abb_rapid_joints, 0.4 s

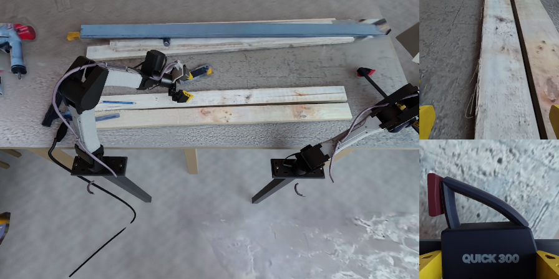R joints -63 144 139 -77 7 2, 213 -869 80, -4 -17 -98, -91 -40 11, 69. L joints -33 114 62 12 45 30, 335 45 87, 7 -89 -45, -100 -8 1, 93. Camera -266 -26 924, 39 -2 -92, 1 -100 2
T_ROB_R: MoveAbsJ [-63.4,143.8,138.9,-77.4,7.0,2.2], vmax, fine, tool0;
T_ROB_R: g_MoveTo 69.3;
T_ROB_L: MoveAbsJ [-32.8,114.2,62.5,11.8,45.4,29.9], vmax, fine, tool0;
T_ROB_L: g_MoveTo 93.4;

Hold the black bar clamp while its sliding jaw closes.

T_ROB_R: MoveAbsJ [-63.4,142.6,143.0,-76.2,1.9,3.7], vmax, fine, tool0;
T_ROB_R: g_MoveTo 28.8;
T_ROB_L: g_MoveTo 93.9;
